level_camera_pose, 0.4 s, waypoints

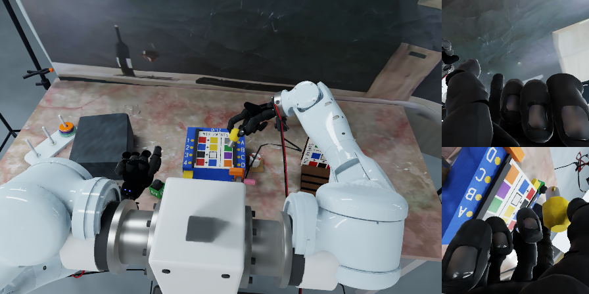R 67 703 632, -64 28 -72, 48 -58 -66, 26, tips -30 -122 202, -6 -159 189, -7 -127 124, 12 -123 117, 18 -112 91. L -155 667 520, 58 20 79, -1 -97 25, 28, tips -9 128 210, 7 154 199, 4 121 123, 13 120 110, 28 119 94. Camera 915, 2 77 64, 100 -3 0
R517676408436528428548442434026t500500500i500500500m500500500r500500500l500500500 L461667380558520579499403525028t500500500i500500500m500500500r500500500l500500500

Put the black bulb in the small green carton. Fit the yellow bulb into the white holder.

R536693417453577458535473410000 L461667380558520579498403526030
